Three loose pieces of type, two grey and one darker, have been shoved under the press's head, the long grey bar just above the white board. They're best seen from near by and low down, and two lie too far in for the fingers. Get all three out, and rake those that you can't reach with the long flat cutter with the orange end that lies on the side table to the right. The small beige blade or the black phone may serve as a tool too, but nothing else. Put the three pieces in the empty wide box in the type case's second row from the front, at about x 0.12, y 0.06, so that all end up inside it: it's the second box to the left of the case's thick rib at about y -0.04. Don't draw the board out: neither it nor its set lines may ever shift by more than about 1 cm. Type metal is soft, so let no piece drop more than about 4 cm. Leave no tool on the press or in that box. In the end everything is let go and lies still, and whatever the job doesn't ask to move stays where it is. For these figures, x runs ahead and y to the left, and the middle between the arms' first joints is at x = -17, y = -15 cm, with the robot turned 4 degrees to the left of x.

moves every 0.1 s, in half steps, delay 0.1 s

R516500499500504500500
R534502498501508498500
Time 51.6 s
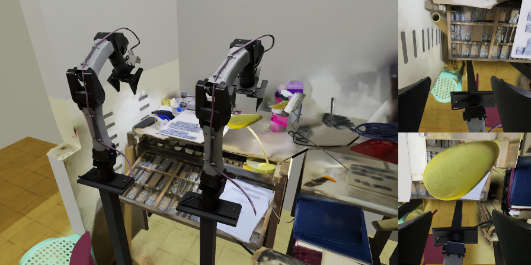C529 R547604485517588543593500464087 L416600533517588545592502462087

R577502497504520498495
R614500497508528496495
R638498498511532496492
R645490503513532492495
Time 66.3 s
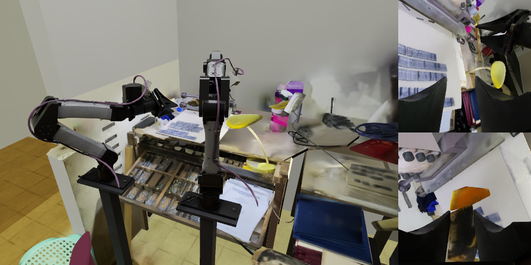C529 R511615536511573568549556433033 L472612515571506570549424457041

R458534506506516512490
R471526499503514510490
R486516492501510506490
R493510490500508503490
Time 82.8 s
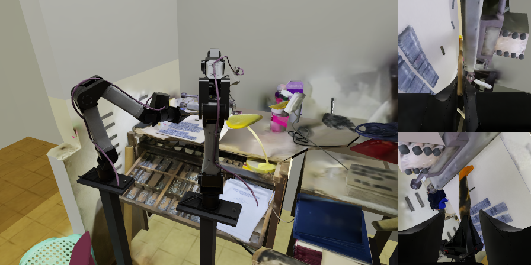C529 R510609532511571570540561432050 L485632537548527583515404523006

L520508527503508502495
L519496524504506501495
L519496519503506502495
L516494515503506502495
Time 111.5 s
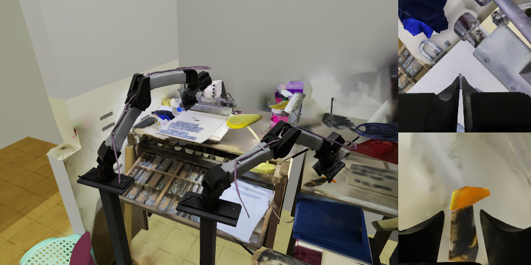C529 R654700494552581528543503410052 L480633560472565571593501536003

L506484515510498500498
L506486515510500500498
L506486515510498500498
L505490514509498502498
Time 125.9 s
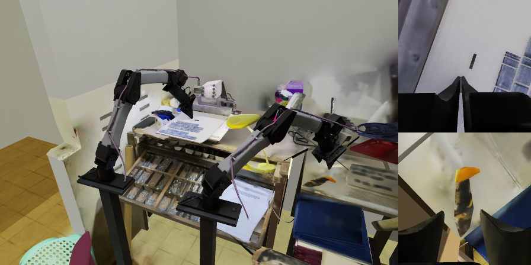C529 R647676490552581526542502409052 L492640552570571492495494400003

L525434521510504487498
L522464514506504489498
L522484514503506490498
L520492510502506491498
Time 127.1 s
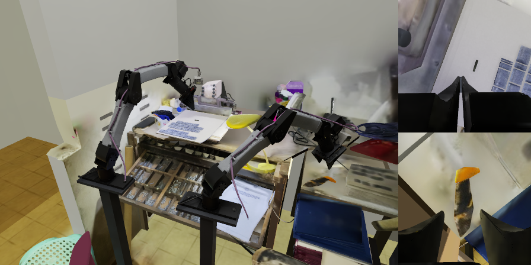C529 R647676490552581526542502409052 L495630554573568494494497400003

hold
hold
hold
L480500500502498504498
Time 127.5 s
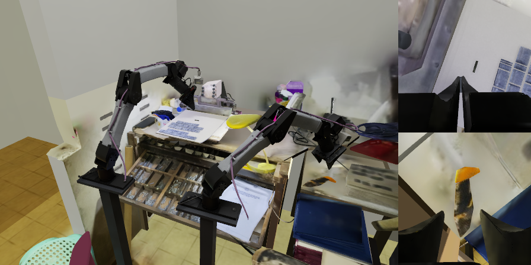C529 R647676490552581526542502409052 L495630554573568493493497400003

L458500499501496508498
L408502497501490518498
L361500489501484528498
L333494481506480532498
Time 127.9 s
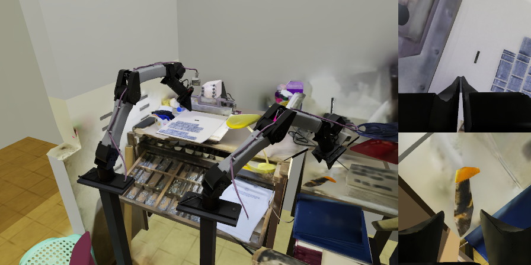C529 R647676490552581526542502409052 L488633555570571493496494400003

L327486474513480532498
L338510450511476526498
L348540433509474519498
L357564417505470514498
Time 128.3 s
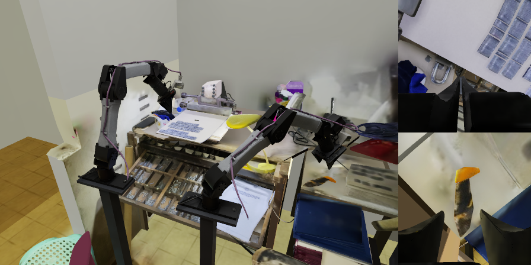C529 R647676490552581526542502409052 L462635551561579503509497400003

L362574408502468511498
L372582408500468510498
L381586412498468509498
L408610429497476508498
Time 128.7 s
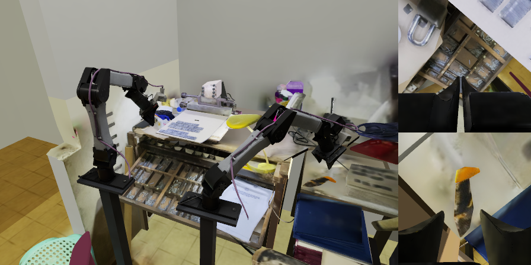C529 R647676490552581526542502409052 L441648538557581514526499403003

L434628444497484508498
L465652459495494506498
L483666465492498507498
L501680466488498506498
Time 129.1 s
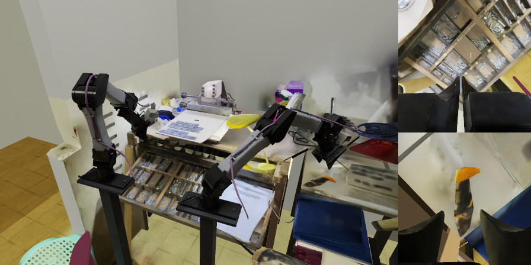C529 R647676490552581526542502409052 L432668535556580523533503406003

L509682457485498506498
L519676454484496508498
L524672453481496509498
L519660454481494509498
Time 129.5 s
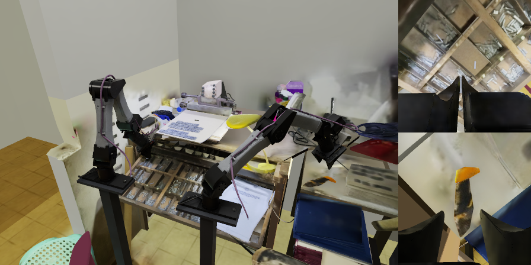C529 R647676490552581526542502409052 L436697536557579523532505405003

L513646460483492510498
L507614470487492508498
L506590489491492506498
L502558497494492505498
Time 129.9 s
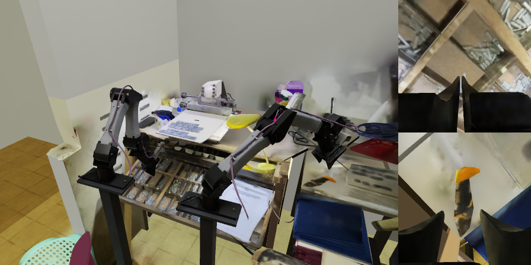C529 R647676490552581526542502409052 L439721531556581519532500405003

L501540496495494506498
L499518492496494505498
L498510493496494505498
L497504490496496505498
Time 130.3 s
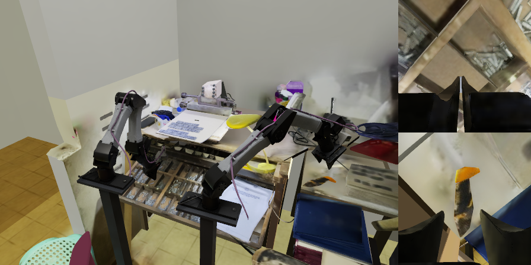C529 R647676490552581526542502409052 L440727532555581519533500406003

L494504491496496505498
L494504488496496505498
L496504489496496505498
L496504489496496505498
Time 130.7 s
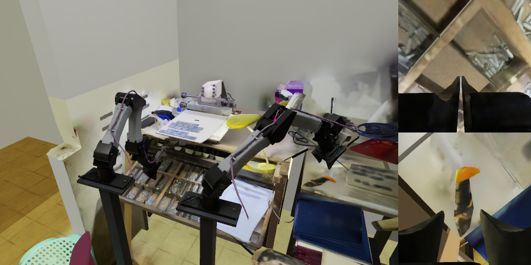C529 R647676490552581526542502409052 L440727533555581519533500406003

L496504489
L496504489
L496502489
L497502490
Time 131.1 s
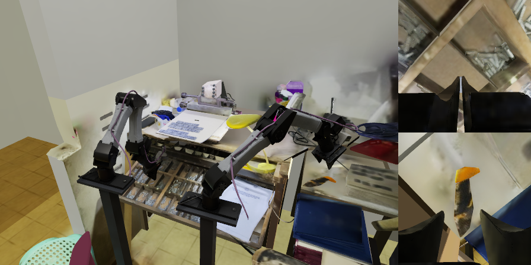C529 R647676490552581526542502409052 L440728532553582519535499406003

L499500494
hold
hold
L500500500500500500514
L500500500500500500513
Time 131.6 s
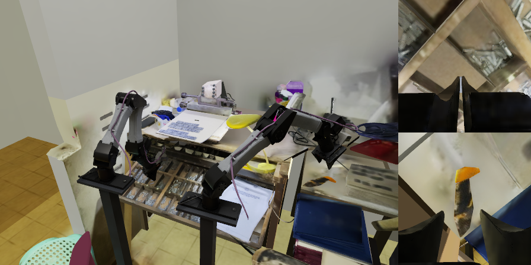C529 R647676490552581526542502409052 L439728531553583519535499406004

L500500500500500500510
hold
hold
hold
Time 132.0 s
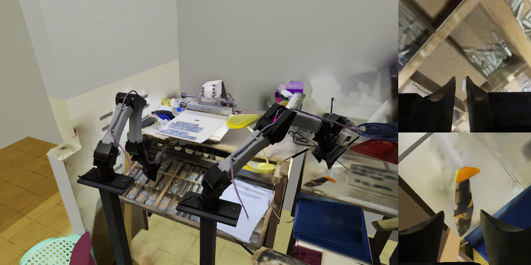C529 R647676490552581526542502409052 L439728531553583519535499406015

L500494500
L500490500
L497460500
L496430502
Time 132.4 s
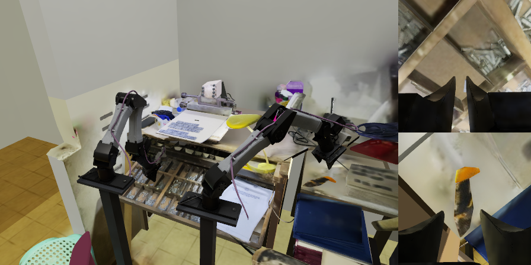C529 R647676490552581526542502409052 L439728530553583518535498406015

L491382518507500498510
L487356530512502497510
L480338537516502495506
L472334531516502495500
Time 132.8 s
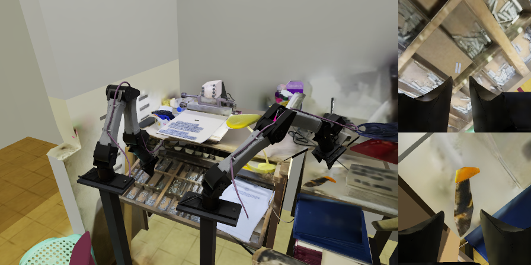C529 R647676490552581526542502409052 L436712527551585513536493407024

L471332523515504494500
L473330520516506492500
L486322532519506491500
L496312546524506491500
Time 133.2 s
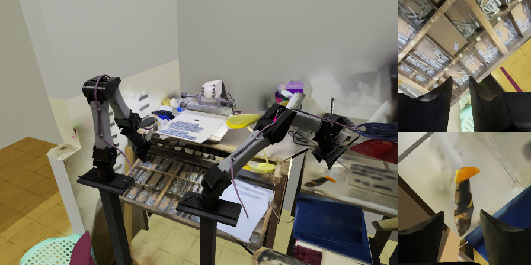C529 R647676490552581526542502409052 L430687524549586511537490408024

L512312551524508491500
L522316548522506491500
L545324551519512491500
L565328550519516491500
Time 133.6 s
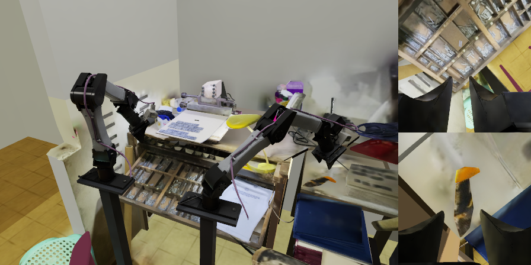C529 R647676490552581526542502409052 L430660528550585513536493407024

L588342550516520492500
L597358547510518493500
L612398540505522494500
L621424538504524495500
